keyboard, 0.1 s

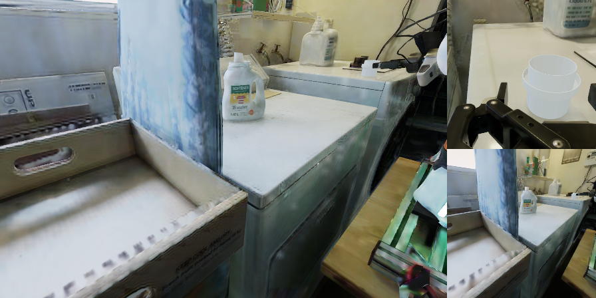R 670 129 1002, -48 15 86, 87 1 49, 88. Camera 258, -1 46 89, 100 2 0

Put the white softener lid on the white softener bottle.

> a2 w2
